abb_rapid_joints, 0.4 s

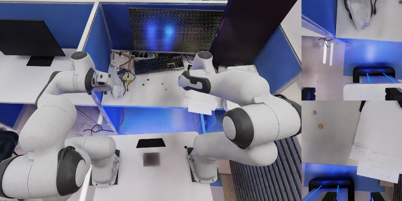R joints 3 -18 5 -154 2 136 51, 390 -260 250, 0 0 -100, 0 -100 0, 35. L joints 1 -40 -1 -157 0 115 46, 319 314 327, -5 0 -100, 0 -100 0, 78. Camera -186 16 1115, 49 -1 -87, -3 -100 -1
T_ROB_R: MoveAbsJ [2.8,-18.0,4.6,-154.3,1.6,135.9,51.2], vmax, fine, tool0;
T_ROB_R: g_MoveTo 35.0;
T_ROB_L: MoveAbsJ [1.1,-39.6,-0.9,-157.0,-0.2,114.7,46.1], vmax, fine, tool0;
T_ROB_L: g_MoveTo 77.5;

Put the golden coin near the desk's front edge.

T_ROB_R: MoveAbsJ [4.0,-3.1,7.3,-147.5,1.4,143.6,56.4], vmax, fine, tool0;
T_ROB_R: g_MoveTo 34.8;
